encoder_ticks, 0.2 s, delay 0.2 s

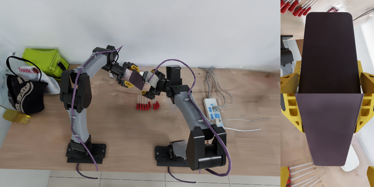R joints 10 77 50 -19 -37 -53, 329 -73 169, 45 69 -57, 89 -33 30, 93. L joints -13 121 98 -69 67 -69, 356 -6 167, -21 -90 -39, 89 -34 31, 72. Camera -82 -38 842, 46 0 -89, 4 -100 2
2159,2923,2621,1834,1628,1446,93,1900,3419,3166,1262,2810,1260,72

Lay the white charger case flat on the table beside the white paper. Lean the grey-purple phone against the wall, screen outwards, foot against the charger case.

2211,3002,2604,1969,1671,1503,93,1900,3419,3166,1262,2810,1260,54
